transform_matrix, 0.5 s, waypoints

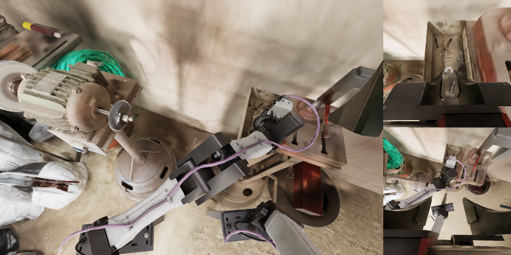R 163 -288 1355, 69 -14 -71, -20 -98 -1, 87. L 373 -349 991, 83 -36 -43, -41 -91 -2, 24. Camera 60 8 1552, 46 -7 -88, -8 -100 4
right matrix: 0.693 -0.198 0.693 0.163 -0.144 -0.980 -0.136 -0.288 0.706 -0.005 -0.708 1.355; gripper: 0.087
left matrix: 0.386 -0.413 0.825 0.373 -0.195 -0.911 -0.364 -0.349 0.902 -0.020 -0.432 0.991; gripper: 0.024

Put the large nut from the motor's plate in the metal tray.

right matrix: 0.694 -0.196 0.692 0.163 -0.143 -0.981 -0.134 -0.288 0.705 -0.006 -0.709 1.355
left matrix: 0.384 -0.420 0.822 0.392 -0.193 -0.907 -0.374 -0.359 0.903 -0.015 -0.429 0.943; gripper: 0.006
